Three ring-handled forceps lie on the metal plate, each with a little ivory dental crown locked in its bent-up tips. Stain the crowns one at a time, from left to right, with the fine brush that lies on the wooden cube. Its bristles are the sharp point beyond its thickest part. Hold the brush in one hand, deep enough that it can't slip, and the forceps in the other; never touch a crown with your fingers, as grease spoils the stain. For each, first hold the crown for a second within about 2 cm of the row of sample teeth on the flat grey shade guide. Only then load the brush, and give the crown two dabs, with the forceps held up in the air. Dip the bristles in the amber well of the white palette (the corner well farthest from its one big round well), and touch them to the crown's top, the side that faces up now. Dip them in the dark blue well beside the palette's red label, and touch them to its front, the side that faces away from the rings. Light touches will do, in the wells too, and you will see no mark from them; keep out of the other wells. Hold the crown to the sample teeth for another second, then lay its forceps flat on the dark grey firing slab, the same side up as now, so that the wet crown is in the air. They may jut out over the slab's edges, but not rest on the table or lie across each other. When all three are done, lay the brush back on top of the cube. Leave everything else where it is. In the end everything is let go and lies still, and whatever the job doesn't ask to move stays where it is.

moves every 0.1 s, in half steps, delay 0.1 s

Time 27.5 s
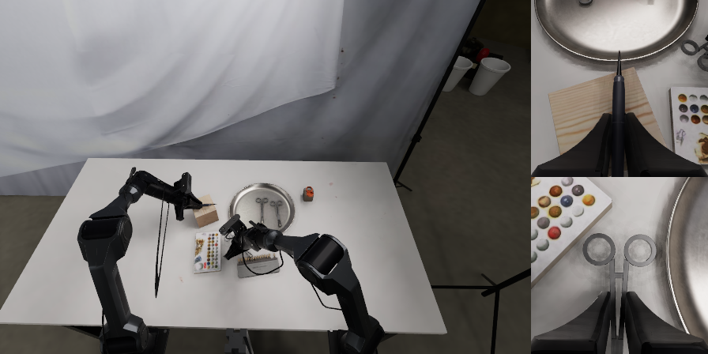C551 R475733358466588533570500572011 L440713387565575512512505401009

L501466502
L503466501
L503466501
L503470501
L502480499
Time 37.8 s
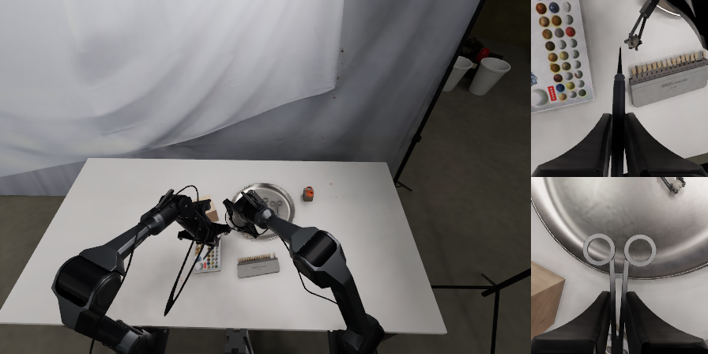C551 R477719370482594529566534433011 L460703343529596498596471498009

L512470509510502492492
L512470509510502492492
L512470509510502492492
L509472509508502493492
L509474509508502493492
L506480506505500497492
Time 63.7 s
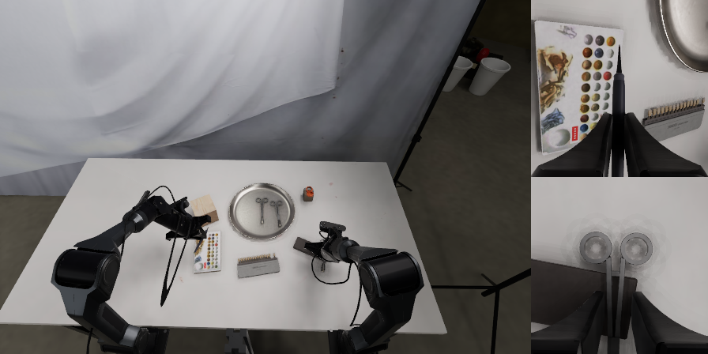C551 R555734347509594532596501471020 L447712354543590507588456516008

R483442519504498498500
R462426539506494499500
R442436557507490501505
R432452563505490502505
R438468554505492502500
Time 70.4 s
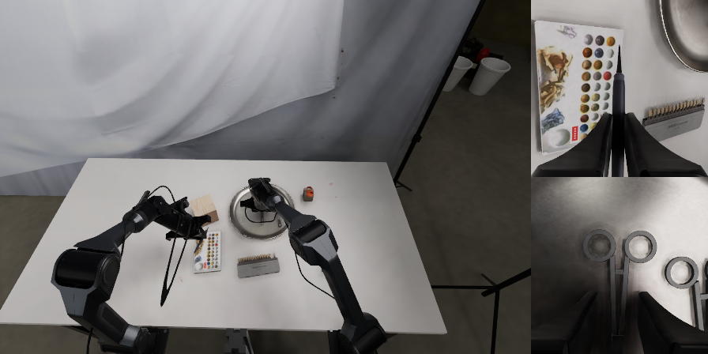C551 R498737397499595531600501501029 L447712354543590507588456516008

hold
R502504499
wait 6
R501504497500500500491
R501506497499500498491
R501506497499500498476
R500504496497500499479
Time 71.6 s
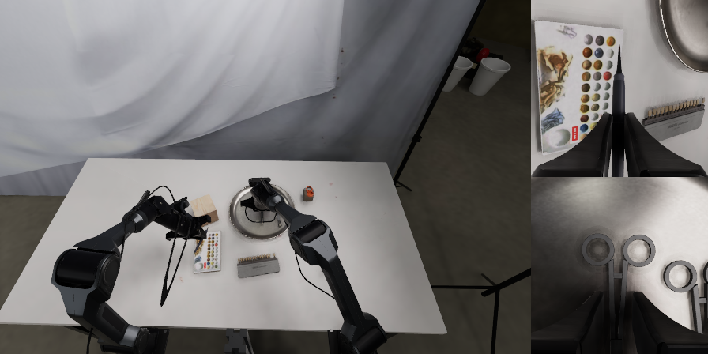C551 R498737398499595532600501501011 L447712354543590507588456516008

R500506496497500499490
R500506496497500499490
R500506496497500499490
R501486493
R500466491
R501450490
R499434494
R495438498
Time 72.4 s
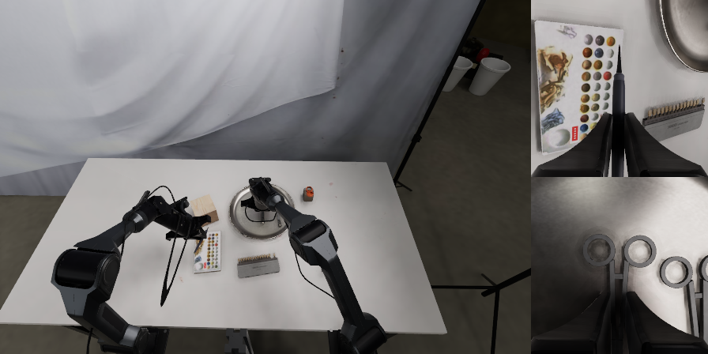C551 R499736396502596529600498500011 L447712354543590507588456516008

R490444503505498504490
R489454506506498506490
R491460505505498504490
R491460505505498504490
R491462505505498504490
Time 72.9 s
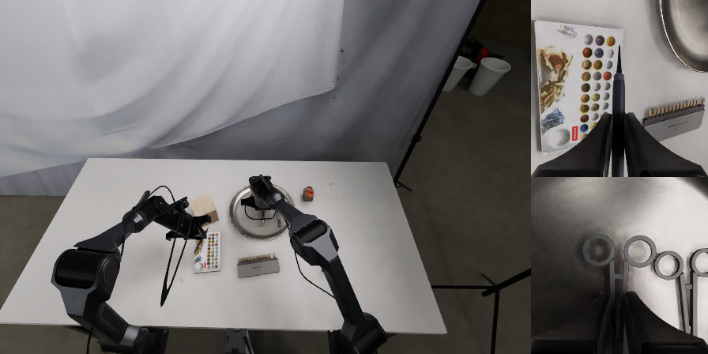C551 R499733396501596528600499500011 L447712354543590507588456516008

R493468504505498504490
R495478503
R496490502
hold
hold
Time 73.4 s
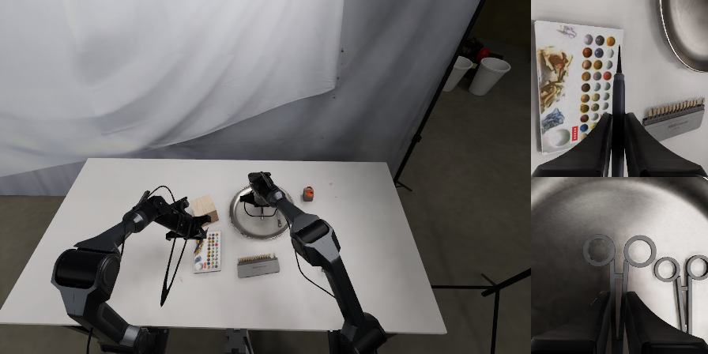C551 R498729397499595531600501501011 L447712354543590507588456516008

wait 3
R495502487502502499490
R488502474504504500490
R483500452509508500490
R475496438516512500490
R471494429519514501490
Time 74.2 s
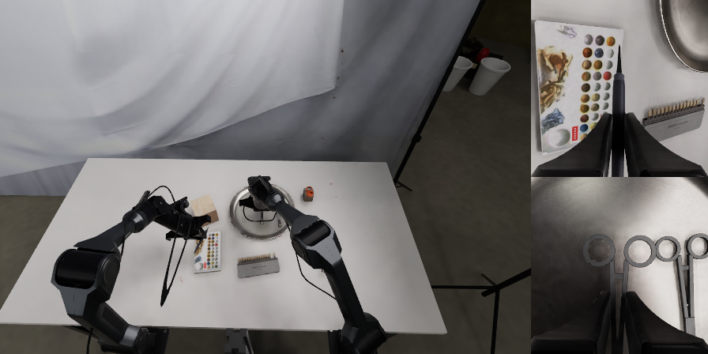C551 R497729390502595532600499497011 L447712354543590507588456516008

R470492425520514503490
R474494437517512502490
R476494436517514502490
R477494433517514502490
R480496434517514502490
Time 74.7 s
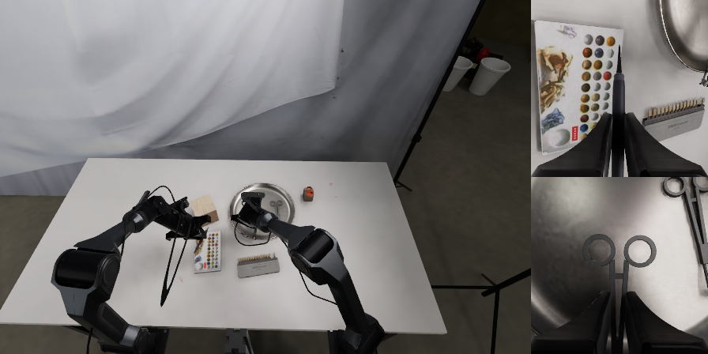C551 R492728374507591541599499487011 L447712354543590507588456516008

R483496457513508502490
R485502465510508501490
R492506468509506500490
R495510466509508500490
R493510467508506498490
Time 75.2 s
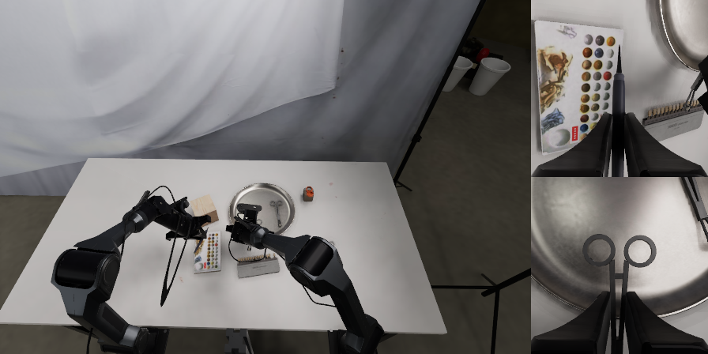C551 R490728365510588547598500481011 L447712354543590507588456516008

R495508473506506499490
R498506483
R501510493
R503514496
R504518498
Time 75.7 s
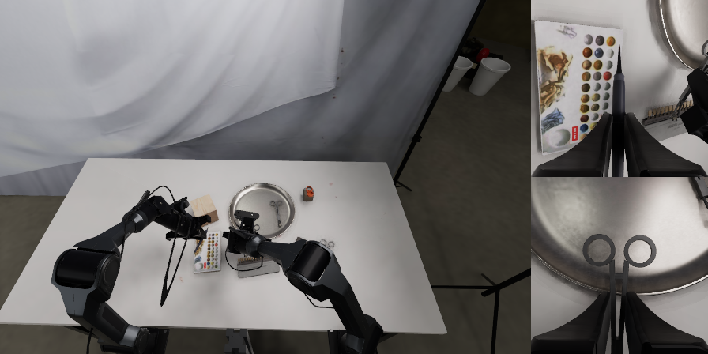C551 R488729362510587549598501478011 L447712354543590507588456516008

R503524496
R503530496
R503526496
R503522496
R501518497
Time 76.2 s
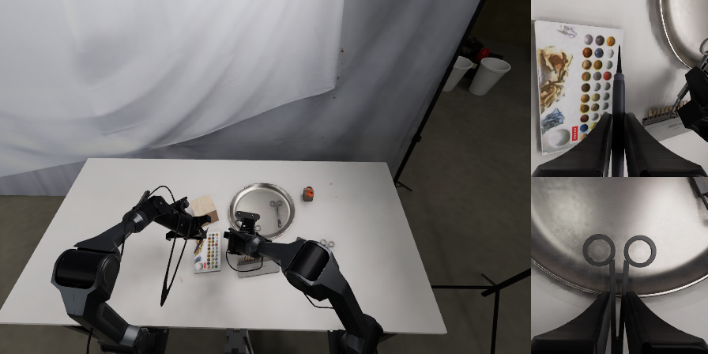C551 R488730362511586549597501477011 L447712354543590507588456516008

R501516497
R501516497
R501514497
R501512497
R501508497
R501504497
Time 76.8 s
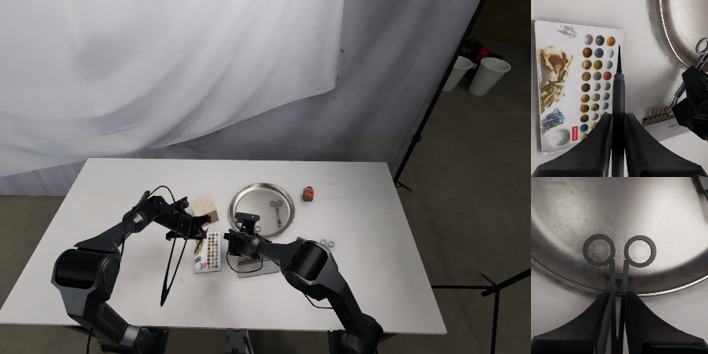C551 R488732362511586549598500478011 L447712354543590507588456516008

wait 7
R503488501
R504478500
R500462504498506505490
R495446507495510512490
R491448512492518518490
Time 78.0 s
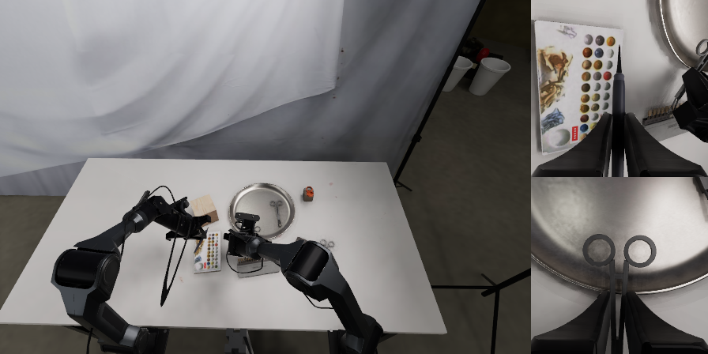C551 R487730361509587549597502477011 L447712354543590507588456516008

R487456518488524525490
R488468520486528528490
R486474519484528529490
R483476519485528531490
R478478519485528531490
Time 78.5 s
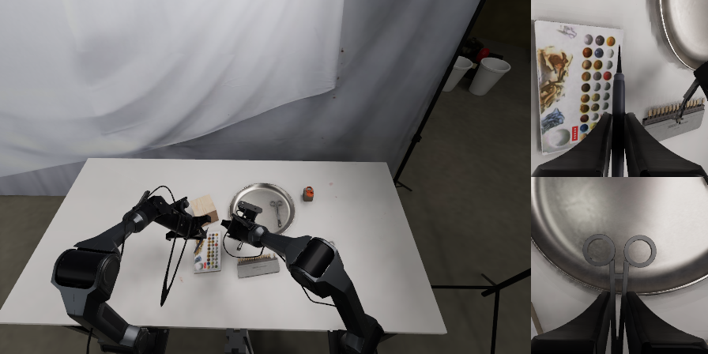C551 R483723365500591541590518460011 L447712354543590507588456516008

R478480519485528531490
R479482520485528531490
R483484519485528531490 L513512502498500501492
R483486519485530531490 L524524503495500503492
R485488515486524524490 L527534503495498503492
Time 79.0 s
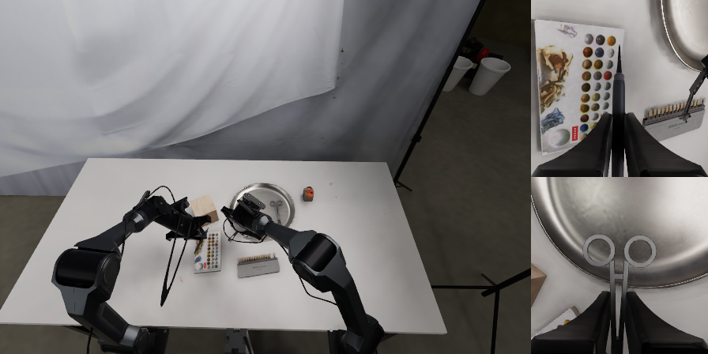C551 R479720368488593533576531442011 L449714354543590504588457518009

R488490511490518519490 L525534504495498503492
R491492509493512513490 L520530507
R495494507494508510490 L517526507498498501492
R496492509496508509490 L515520507
R498492508497506506490 L510518506
